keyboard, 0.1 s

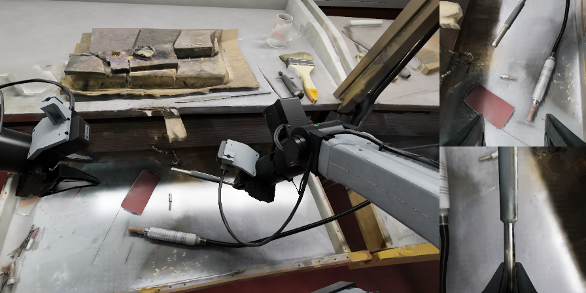R 92 478 242, -44 89 13, 23 -3 97, 7. L -182 374 205, 68 70 20, 28 -1 -96, 45. Camera 622, 8 81 58, 99 -10 0

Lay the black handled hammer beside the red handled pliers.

R> a12 r7 s2 q3 x7 L> d6 f3 e1
